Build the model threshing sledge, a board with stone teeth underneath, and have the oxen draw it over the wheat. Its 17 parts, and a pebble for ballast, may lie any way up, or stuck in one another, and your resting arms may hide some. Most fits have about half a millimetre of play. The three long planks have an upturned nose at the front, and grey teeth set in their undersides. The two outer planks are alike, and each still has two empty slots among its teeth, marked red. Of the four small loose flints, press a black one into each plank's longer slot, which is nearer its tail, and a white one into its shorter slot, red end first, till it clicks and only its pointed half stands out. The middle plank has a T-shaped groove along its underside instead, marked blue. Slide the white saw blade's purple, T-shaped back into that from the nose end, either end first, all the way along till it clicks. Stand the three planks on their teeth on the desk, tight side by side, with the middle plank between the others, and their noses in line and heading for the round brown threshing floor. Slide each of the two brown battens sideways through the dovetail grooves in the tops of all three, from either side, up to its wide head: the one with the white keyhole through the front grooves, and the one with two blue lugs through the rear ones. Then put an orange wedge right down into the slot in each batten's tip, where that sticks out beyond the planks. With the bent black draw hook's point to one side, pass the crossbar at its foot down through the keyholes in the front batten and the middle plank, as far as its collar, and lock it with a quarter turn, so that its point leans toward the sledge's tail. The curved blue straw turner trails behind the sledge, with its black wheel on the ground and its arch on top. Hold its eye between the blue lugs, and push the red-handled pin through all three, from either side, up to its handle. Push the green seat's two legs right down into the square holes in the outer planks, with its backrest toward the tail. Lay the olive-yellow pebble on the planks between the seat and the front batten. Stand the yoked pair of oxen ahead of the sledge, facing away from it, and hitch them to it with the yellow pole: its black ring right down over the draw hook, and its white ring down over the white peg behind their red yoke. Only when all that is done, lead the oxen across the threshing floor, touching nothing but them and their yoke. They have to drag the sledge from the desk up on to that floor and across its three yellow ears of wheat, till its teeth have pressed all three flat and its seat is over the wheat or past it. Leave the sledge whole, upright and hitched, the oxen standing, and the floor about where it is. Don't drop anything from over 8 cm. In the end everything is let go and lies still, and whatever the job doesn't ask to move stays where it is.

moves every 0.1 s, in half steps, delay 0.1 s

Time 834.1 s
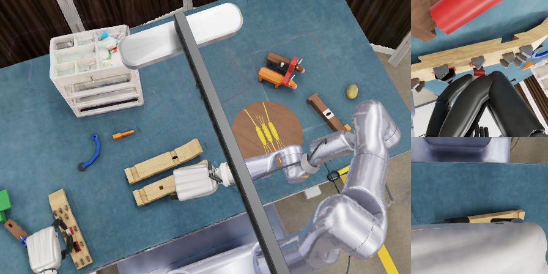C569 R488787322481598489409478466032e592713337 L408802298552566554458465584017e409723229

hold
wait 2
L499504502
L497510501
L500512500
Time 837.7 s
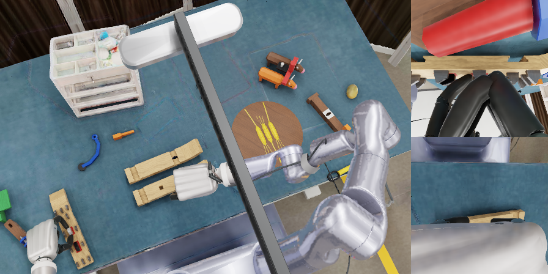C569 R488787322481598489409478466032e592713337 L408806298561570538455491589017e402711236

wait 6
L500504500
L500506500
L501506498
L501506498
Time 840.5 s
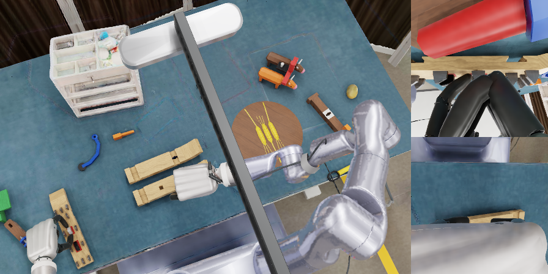C569 R488787322481598489409478466032e592713337 L408806299560570539455490589021e402711236

L501504496
L495494491
L488486487
L480478486
L477474487
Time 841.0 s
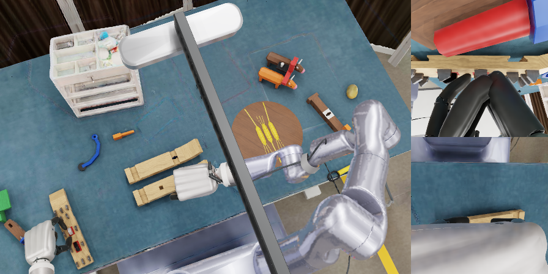C569 R488787322481598489409478466032e592713337 L406805297561570538455492589021e401709235

L486484492
L494492500
L499496502
L499496502
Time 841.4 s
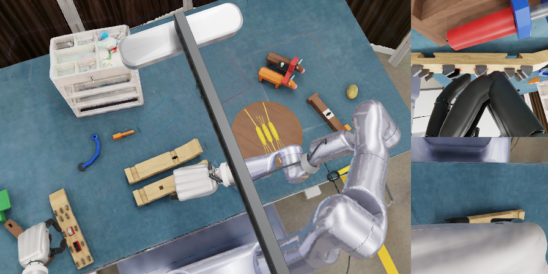C569 R488787322481598489409478466032e592713337 L404803296561570538455491589021e401706235

L499496502
L499496502
L499496502
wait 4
R524490516497508503500 L491494505496494499527
R548482532493518506500 L482490508493490497527
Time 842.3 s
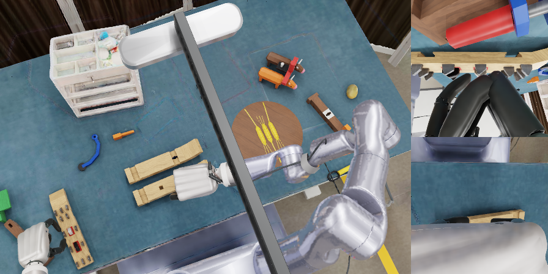C569 R491785324479597489408476470032e596711335 L403802296560570538452494588039e400704235

R557482540493520506500 L477486510492488499514
R556480538493520506500 L475486509492486499523
R556478538494520509500 L476484512491484496521
R557480536493520508500 L474484511490486498511
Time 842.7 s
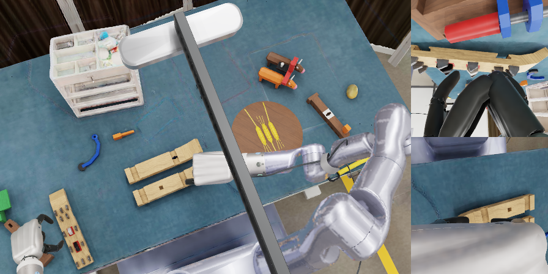C569 R501781331473595488406471483032e604708331 L399800297558572539445499583062e399699238

R556482538493520506500 L473482513490484498505
R557480540495520507500 L473482513488480497500
R556480538495520507500 L475482514489478496500
R534490522497512503500 L477482514488474497500
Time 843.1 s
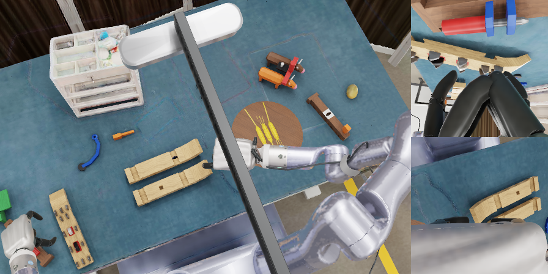C569 R512777339466593488406466498032e610704327 L394797299554574541434507575063e398693243

R510498506 L480482513486470497500
L488484514488466497500
L491486512487466499500
L503490510490466498500
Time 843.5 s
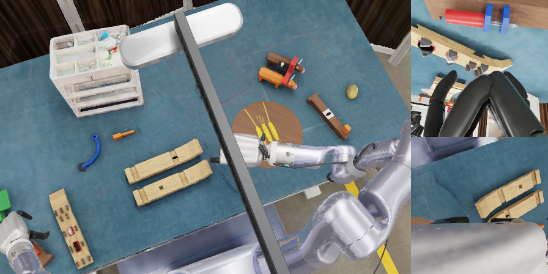C569 R513777340466593488406466500032e612703325 L390794300544578544418515555063e398688251

L507492509492466499500
L512498507491466501500
L517498507491466501500
L522500504491466501500
